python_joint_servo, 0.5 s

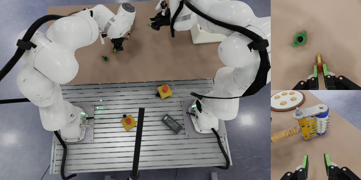R joints -106 -1 132 -137 100 152 -123, 512 -108 99, 37 70 -62, 88 -47 -1, 40. L joints -75 11 35 -125 6 120 -149, 386 122 19, -9 29 -95, 95 31 0, 15. Camera -219 21 1083, 29 -1 -96, -6 -100 -1
right.servo_j([-1.850, -0.011, 2.302, -2.398, 1.740, 2.650, -2.142])
right.gripper.move(0.040)
left.servo_j([-1.308, 0.187, 0.614, -2.181, 0.098, 2.095, -2.595])
left.gripper.move(0.015)

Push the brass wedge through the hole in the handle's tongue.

left.servo_j([-1.319, 0.113, 0.620, -2.147, 0.136, 1.997, -2.600])
left.gripper.move(0.000)
